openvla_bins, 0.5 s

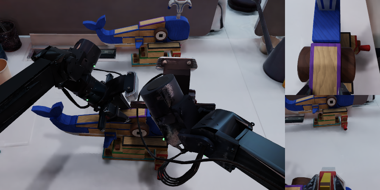R 62 -4 571, 1 -35 94, 100 4 1, 17. L -39 50 648, 68 49 55, -4 77 -64, 31. Camera 707, 1 -64 -77

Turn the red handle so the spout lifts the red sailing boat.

131 144 107 128 128 130 0 128 128 128 128 128 128 52
